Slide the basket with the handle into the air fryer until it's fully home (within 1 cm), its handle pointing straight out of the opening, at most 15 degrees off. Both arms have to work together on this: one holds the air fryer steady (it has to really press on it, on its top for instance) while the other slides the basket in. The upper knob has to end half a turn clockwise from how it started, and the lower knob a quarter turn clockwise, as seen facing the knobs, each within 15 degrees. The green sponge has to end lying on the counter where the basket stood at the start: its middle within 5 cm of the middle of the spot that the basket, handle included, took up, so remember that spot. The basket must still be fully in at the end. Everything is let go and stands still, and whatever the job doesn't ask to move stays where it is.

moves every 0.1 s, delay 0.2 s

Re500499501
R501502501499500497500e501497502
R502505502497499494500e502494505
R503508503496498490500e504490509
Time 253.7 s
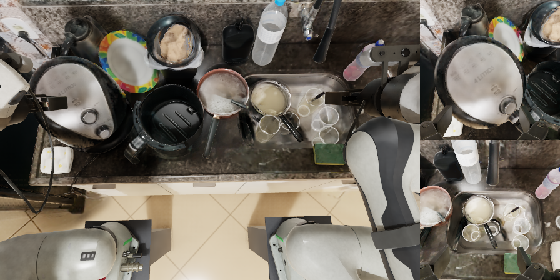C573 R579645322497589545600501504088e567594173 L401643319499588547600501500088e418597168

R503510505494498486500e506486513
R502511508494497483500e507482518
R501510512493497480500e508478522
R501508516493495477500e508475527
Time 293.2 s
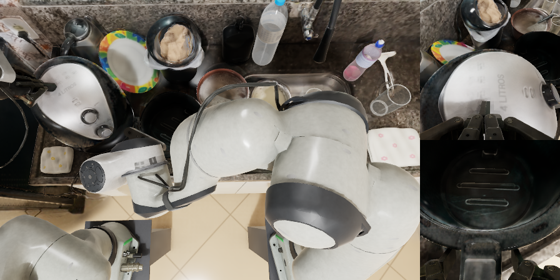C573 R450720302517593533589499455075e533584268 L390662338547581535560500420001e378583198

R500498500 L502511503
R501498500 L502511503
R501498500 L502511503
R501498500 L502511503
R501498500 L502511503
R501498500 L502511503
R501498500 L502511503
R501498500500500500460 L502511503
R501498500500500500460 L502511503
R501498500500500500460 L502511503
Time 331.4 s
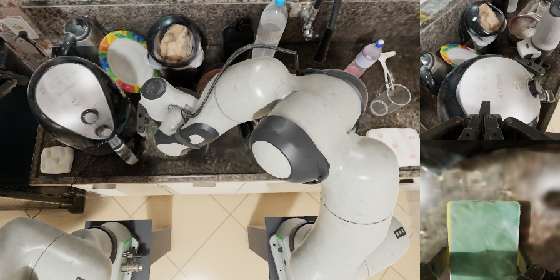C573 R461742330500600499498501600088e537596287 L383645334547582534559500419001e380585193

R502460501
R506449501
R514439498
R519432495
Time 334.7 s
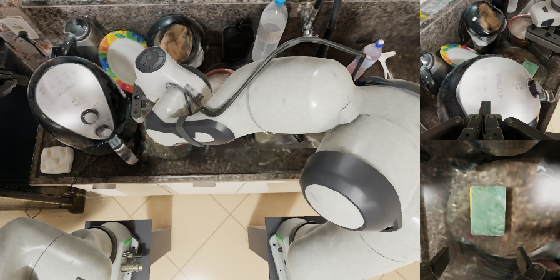C573 R466709330501600500498500600088e548579271 L383645334547582534559500419014e380585193

L500500500500500500540
L500500500500500500540
L500500500500500500536
L500500500500500500523
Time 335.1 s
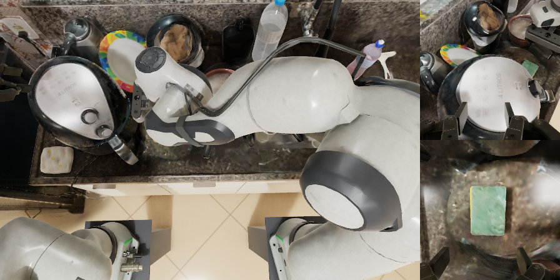C573 R466709330500600500498500600088e548579271 L383645334547582534559500419065e380585193

L500500500500500500511
hold
hold
hold
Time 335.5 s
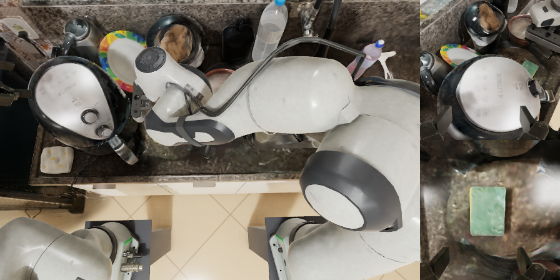C573 R466709330500600500498500600088e548579271 L383645334547582534559500419088e380585193

hold
hold
hold
hold
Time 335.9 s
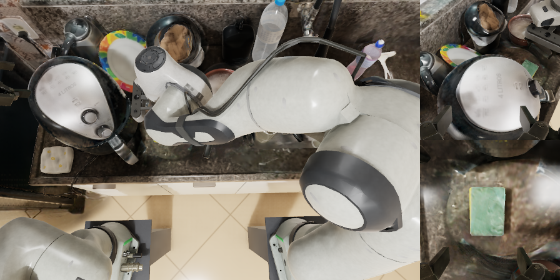C573 R466709330500600500498500600088e548579271 L383645334547582534559500419088e380585193

hold
hold
hold
hold
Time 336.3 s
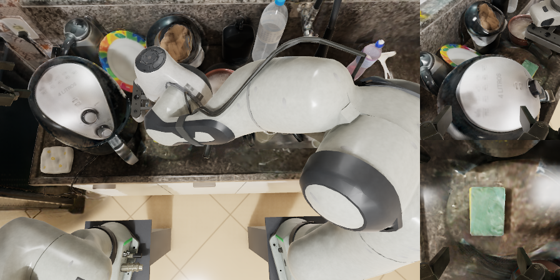C573 R466709330500600500498500600088e548579271 L383645334547582534559500419088e380585193

hold
hold
hold
hold
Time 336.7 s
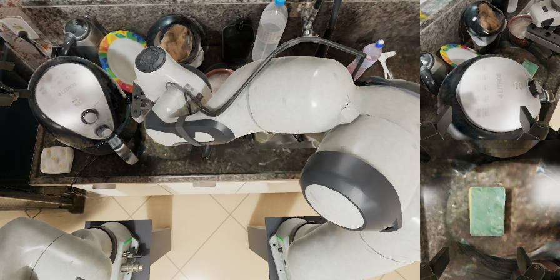C573 R466709330500600500498500600088e548579271 L383645334547582534559500419088e380585193

done
